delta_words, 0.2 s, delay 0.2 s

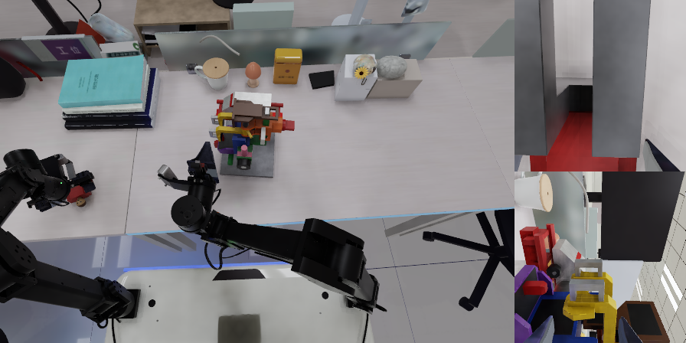R -111 583 302, 8 1 100, 3 -100 1, 43. L -532 769 251, -11 97 22, 89 0 46, 78. Camera 793, 1 92 39, 100 -1 0

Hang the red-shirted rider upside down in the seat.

R right 0 tipaway 0 open 1 L left 2 down 6 away 3 tipaway 0 close 42
